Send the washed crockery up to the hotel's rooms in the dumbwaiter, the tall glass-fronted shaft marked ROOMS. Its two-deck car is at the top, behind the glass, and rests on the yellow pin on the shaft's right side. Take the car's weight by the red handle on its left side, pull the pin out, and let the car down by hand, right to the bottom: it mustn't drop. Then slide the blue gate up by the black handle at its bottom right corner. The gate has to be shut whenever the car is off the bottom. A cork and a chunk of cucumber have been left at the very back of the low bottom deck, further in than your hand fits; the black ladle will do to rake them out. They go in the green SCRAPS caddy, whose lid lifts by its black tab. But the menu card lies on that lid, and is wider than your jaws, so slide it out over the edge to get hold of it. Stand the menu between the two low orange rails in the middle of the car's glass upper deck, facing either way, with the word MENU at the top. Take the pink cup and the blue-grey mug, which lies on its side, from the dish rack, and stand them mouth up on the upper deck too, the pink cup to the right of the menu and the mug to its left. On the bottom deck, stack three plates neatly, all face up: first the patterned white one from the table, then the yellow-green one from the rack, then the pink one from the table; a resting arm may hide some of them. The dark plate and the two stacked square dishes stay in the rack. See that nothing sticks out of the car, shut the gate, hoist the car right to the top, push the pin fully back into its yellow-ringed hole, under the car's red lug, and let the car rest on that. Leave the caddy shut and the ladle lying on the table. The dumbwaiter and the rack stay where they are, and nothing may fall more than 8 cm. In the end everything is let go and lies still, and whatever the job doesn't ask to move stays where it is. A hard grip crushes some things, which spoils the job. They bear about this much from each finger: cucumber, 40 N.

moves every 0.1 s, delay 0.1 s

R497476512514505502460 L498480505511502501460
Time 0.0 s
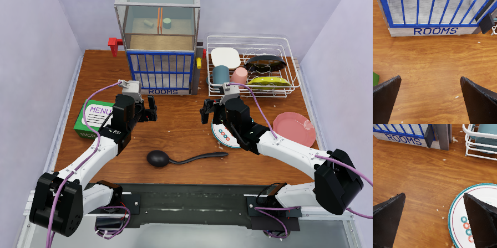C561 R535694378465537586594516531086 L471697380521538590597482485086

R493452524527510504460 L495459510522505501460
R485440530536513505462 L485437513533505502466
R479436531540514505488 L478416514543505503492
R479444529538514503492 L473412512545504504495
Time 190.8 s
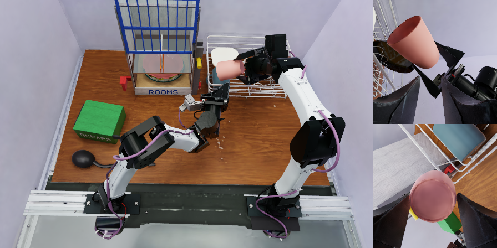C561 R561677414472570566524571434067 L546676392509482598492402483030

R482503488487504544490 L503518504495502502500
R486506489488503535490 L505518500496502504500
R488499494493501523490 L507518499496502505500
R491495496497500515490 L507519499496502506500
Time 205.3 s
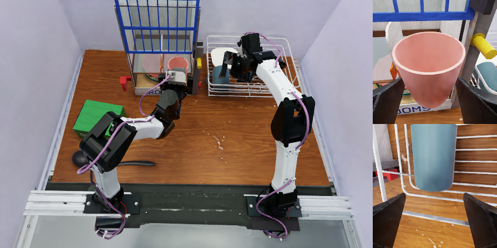C561 R558704424478580555596527499085 L501679410510484598600501490072

R491520520 L499502528503509500490
R492518517 L501502529502506500490
R493514516 L502502530502505499490
R494513514 L504501529501503498490
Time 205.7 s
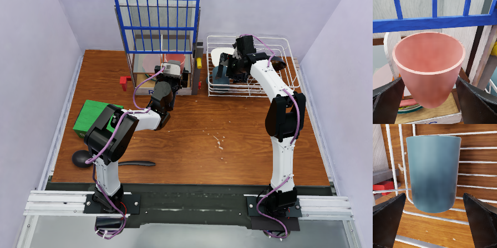C561 R555711429477581554596527500085 L499680419514483597599503486072

R495513513501502500500 L503501529501502498490
R495514513 L502502523
R495515513 L501505517
R496513511 L501508510
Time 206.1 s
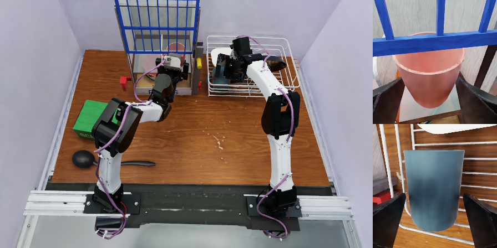C561 R554716433478581555596527499085 L499680428515479597599502485072

R497510509 L500508508
R498504506 L501506505
R499500504 L501504503
R499497502 L501504500
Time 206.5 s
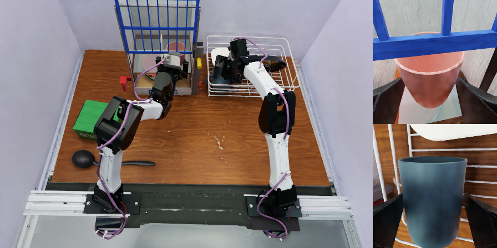C561 R553720435478581555596527499085 L499681430516479597599502484072

R499497502 L501504500
R499498501 L500504500
R499498501 L500504500
L500504500
L500504500
